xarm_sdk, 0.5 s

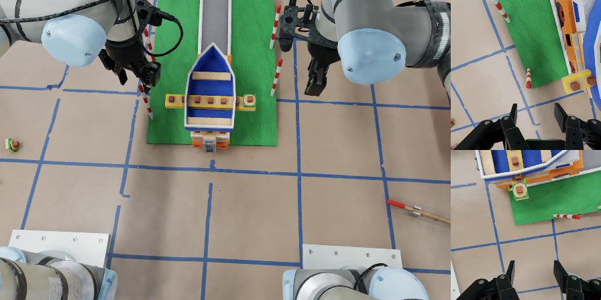R 434 -218 280, 5 0 -100, 99 -17 5, 59. L 436 179 227, -6 5 -100, -33 -94 -2, 59. Camera -4 -44 900, 39 1 -92, 5 -100 1
right.set_servo_cartesian([433.9, -217.9, 280.0, 177.2, -0.3, 80.5])
right.set_gripper_position(574)
left.set_servo_cartesian([436.0, 178.7, 226.7, -178.7, 4.3, -19.4])
left.set_gripper_position(573)

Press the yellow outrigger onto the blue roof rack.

right.set_servo_cartesian([431.9, -177.5, 278.8, 176.3, -0.1, 82.2])
left.set_servo_cartesian([428.5, 217.5, 211.2, -179.0, 9.1, -25.0])
left.set_gripper_position(576)
